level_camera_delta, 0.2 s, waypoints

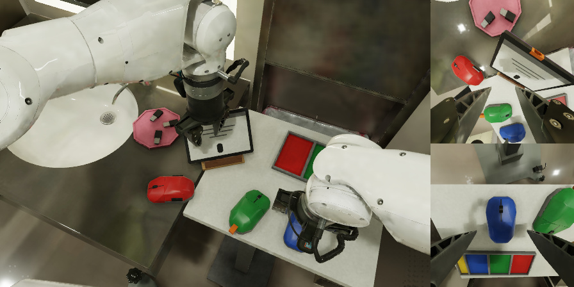R 191 639 244, 8 98 19, -92 0 40, 83. L -13 584 415, 3 100 -3, 72 -1 70, 48. Camera 705, 0 83 57, 100 0 0

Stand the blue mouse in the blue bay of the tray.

R500500500500500500501 L475493512498486498492
